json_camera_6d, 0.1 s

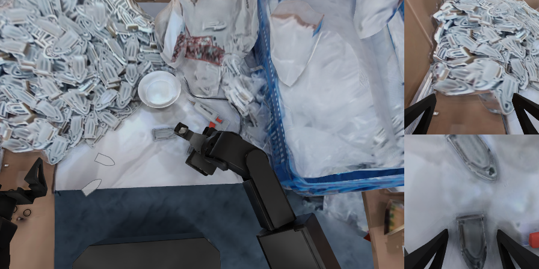R -11 47 684, -38 8 92, 49 -83 27, 63. L -442 70 594, -7 -81 59, 100 -4 8, 99. Camera 685, 5 -27 -96
{"right": {"position": [-0.011, 0.047, 0.684], "rotation": [-0.785, -0.552, -0.280, 0.487, -0.830, 0.270], "gripper": 0.063}, "left": {"position": [-0.442, 0.070, 0.594], "rotation": [0.040, -0.590, -0.807, 0.996, -0.037, 0.076], "gripper": 0.099}}

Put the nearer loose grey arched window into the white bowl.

{"right": {"position": [-0.010, 0.048, 0.689], "rotation": [-0.788, -0.551, -0.273, 0.489, -0.831, 0.266], "gripper": 0.062}, "left": {"position": [-0.442, 0.070, 0.594], "rotation": [0.040, -0.590, -0.806, 0.996, -0.037, 0.076], "gripper": 0.100}}
